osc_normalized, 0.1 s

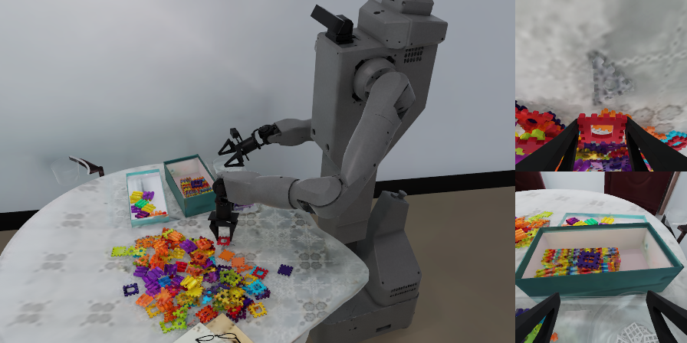R 449 -246 141, 93 -2 -37, -2 -100 0, 89. L 566 122 47, 8 21 -97, -88 47 3, 47. Camera 942 1492 1309, -29 -77 -56, -94 35 0

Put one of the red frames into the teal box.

[0.000, 0.000, 0.000, 0.000, 0.000, 0.000, -0.98, -0.004, -0.034, 0.040, 0.000, 0.000, 0.000, 0.20]
